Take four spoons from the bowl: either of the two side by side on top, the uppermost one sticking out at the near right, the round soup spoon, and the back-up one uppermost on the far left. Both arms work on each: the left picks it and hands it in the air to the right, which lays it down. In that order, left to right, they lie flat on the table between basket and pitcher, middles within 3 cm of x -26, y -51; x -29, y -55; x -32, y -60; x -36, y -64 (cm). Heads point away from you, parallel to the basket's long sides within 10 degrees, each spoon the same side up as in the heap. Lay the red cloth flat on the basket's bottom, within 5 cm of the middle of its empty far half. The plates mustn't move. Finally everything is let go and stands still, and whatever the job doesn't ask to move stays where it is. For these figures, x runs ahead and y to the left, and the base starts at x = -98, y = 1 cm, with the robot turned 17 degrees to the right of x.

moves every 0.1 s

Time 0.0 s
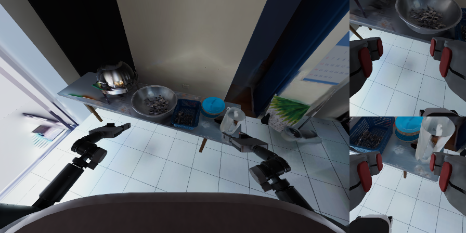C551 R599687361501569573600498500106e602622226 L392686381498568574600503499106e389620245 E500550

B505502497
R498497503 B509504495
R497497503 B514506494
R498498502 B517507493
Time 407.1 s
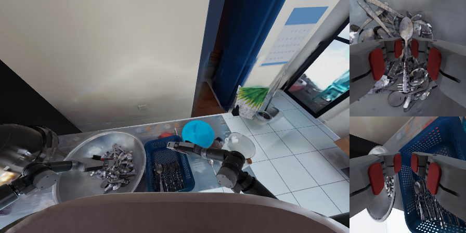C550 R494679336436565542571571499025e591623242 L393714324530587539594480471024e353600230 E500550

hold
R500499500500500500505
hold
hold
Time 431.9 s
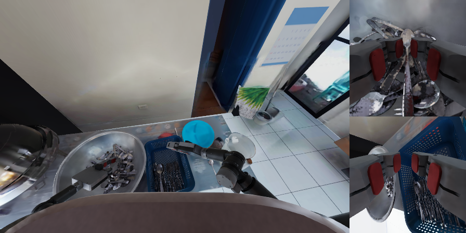C550 R494679336436565542571571499026e591623242 L395719328528563573595490472023e366609213 E500550

hold
hold
hold
hold
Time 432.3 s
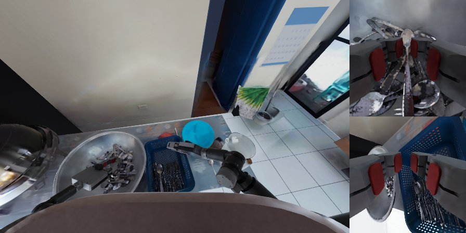C550 R494679336436565542571571499025e591623242 L395719328528563573595490472023e366609213 E500550

hold
R500500500500500500505
hold
hold
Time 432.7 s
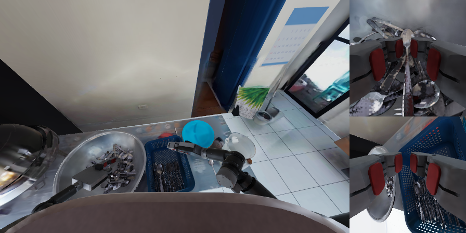C550 R494679336436565542571571499026e591623242 L395719328528563573595490472023e366609213 E500550

hold
hold
hold
hold
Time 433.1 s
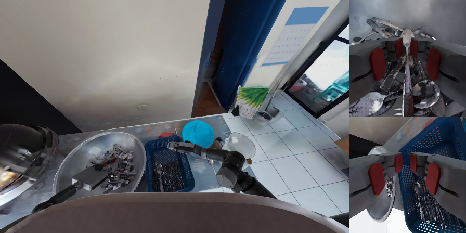C550 R494679336436565542571571499027e591623242 L395719328528563573595490472023e366609213 E500550

R500499500500500500505
hold
hold
hold
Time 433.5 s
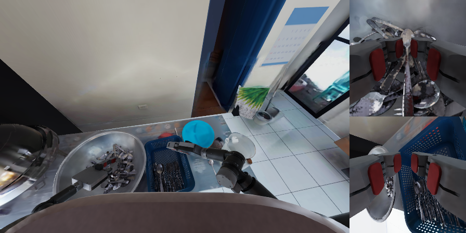C550 R494679336436565542571571499029e591623242 L395719328528563573595490472023e366609213 E500550

hold
hold
hold
R500500500500500500505
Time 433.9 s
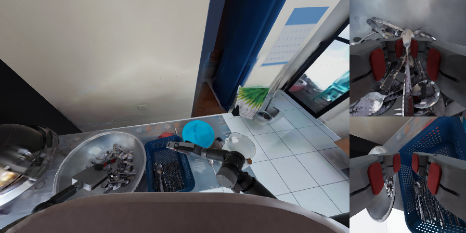C550 R494679336436565542571571499030e591623242 L395719328528563573595490472023e366609213 E500550

hold
hold
hold
hold
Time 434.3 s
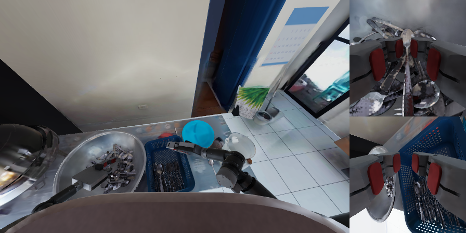C550 R494679337436565542571571499029e591623242 L395719328528563573595490472023e366609213 E500550

hold
hold
R500499500500500500506
hold
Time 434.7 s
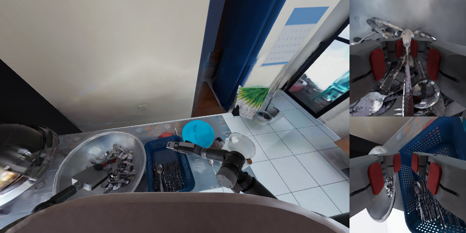C550 R494679337436565542571571499026e591623242 L395719328528563573595490472023e366609213 E500550

hold
hold
hold
hold
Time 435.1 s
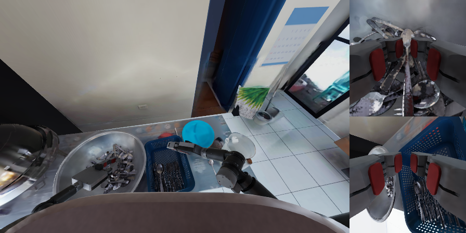C550 R494679337436565542571571499025e591623242 L395719328528563573595490472023e366609213 E500550

hold
hold
hold
hold
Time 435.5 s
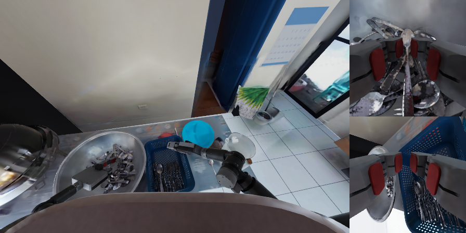C550 R494679337436565542571571499027e591623242 L395719328528563573595490472023e366609213 E500550

R500500500500500500505
hold
hold
hold
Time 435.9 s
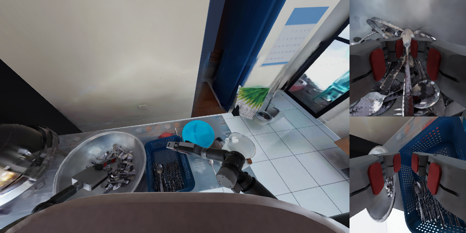C550 R494679337436565542571571499030e591623242 L395719328528563573595490472023e366609213 E500550

L500500500
L500500501499500500494
L500500501499500500494
L500500501
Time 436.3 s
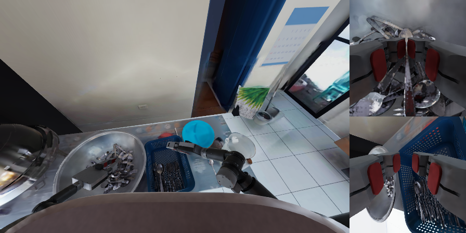C550 R494679337436565542571571499030e591623242 L396719328528563572595490472015e366609213 E500550

hold
L500500501500500500496
L501500501500500500495
L501501500500500500507
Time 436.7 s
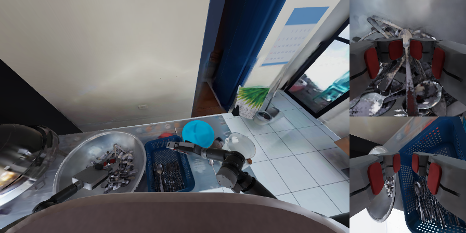C550 R494679337436565542571571499028e591623242 L396719328528563572595490472006e366609213 E500550

hold
L500500500500500500505
hold
L500500501500500500506
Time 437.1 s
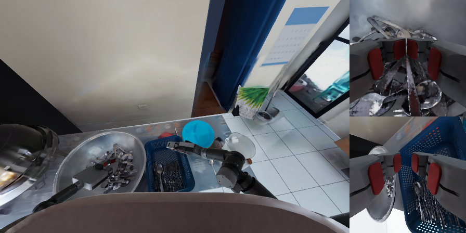C550 R494679337436565542571571499026e591623242 L396719329528563573595490472006e366609213 E500550

hold
R500499500500500500505 L500499500500500500506
L500499499500500500506
L500500500500500500505
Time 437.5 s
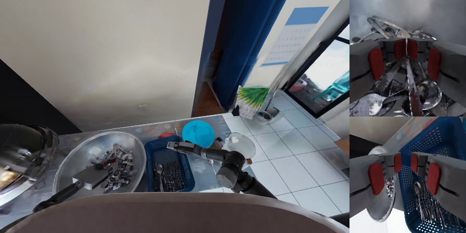C550 R494679337436565542571571499026e591623242 L396719329528563573595490472008e366609213 E500550

hold
R500499500500500500505
hold
hold
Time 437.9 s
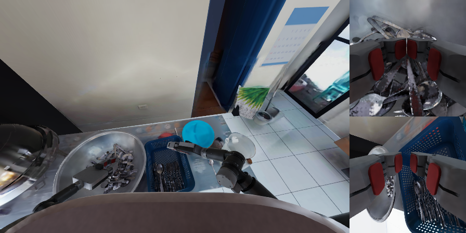C550 R494679337436565542571571499026e591623242 L396719329528563573595490472007e366609213 E500550

hold
hold
hold
hold
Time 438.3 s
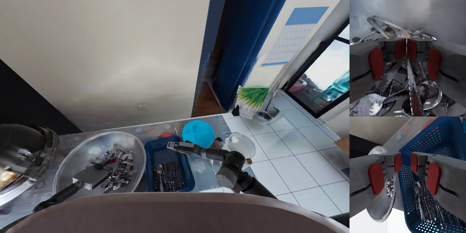C550 R494679337436565542571571499028e591623242 L396719329528563573595490472007e366609213 E500550

hold
hold
hold
R500500500500500500505
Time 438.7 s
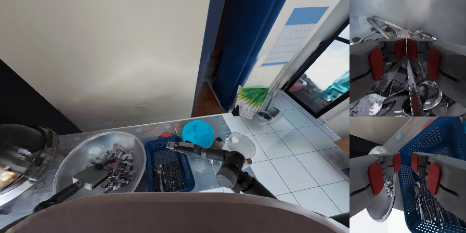C550 R494679337436565542571571499030e591623242 L396719329528563573595490472007e366609213 E500550

hold
hold
hold
R500499500500500500506
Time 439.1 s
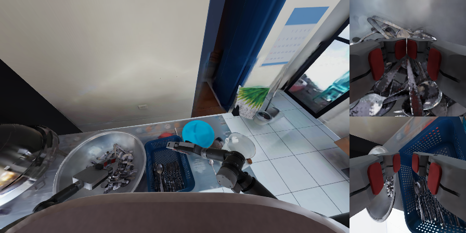C550 R494679337436565542571571499031e591623242 L396719329528563573595490472007e366609213 E500550

hold
hold
hold
hold
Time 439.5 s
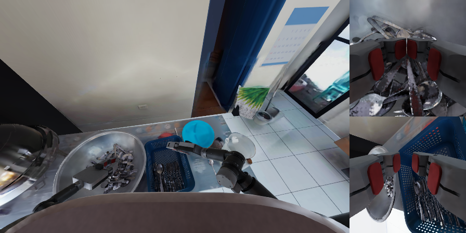C550 R494679336436565542571570499031e591623242 L396719329528563573595490472007e366609213 E500550

hold
hold
R500500500500500500505
hold
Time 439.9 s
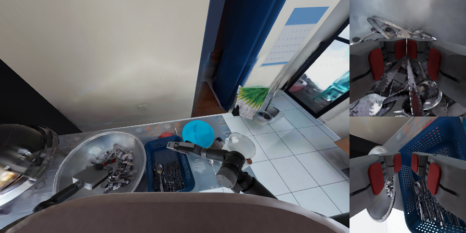C550 R494679337436565542571570499025e591623242 L396719329528563573595490472007e366609213 E500550

hold
R500499500500500500505
hold
hold
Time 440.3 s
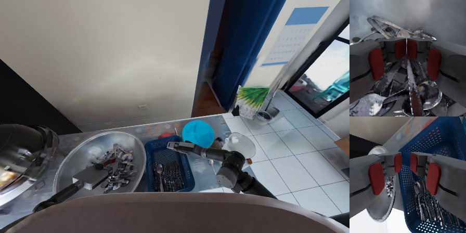C550 R494679336436565542571570499025e591623242 L396719329528563573595490472007e366609213 E500550

hold
hold
hold
hold
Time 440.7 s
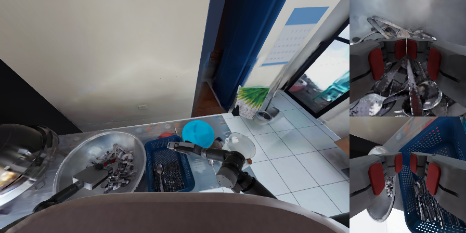C550 R494679336436565542571570499027e591623242 L396719329528563573595490472007e366609213 E500550

R500500500500500500505
hold
hold
hold
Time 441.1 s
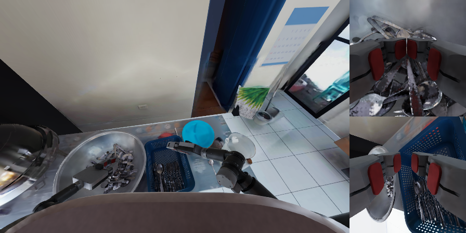C550 R494679337436565542571571499028e591623242 L396719329528563573595490472007e366609213 E500550

hold
hold
hold
R500499500500500500506
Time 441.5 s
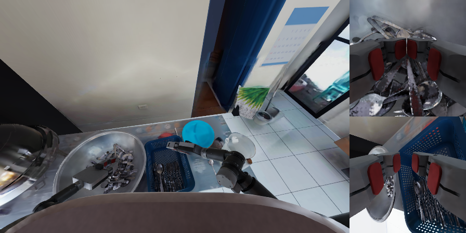C550 R494679337436565542571571499030e591623242 L396719329528563573595490472007e366609213 E500550

hold
hold
hold
hold
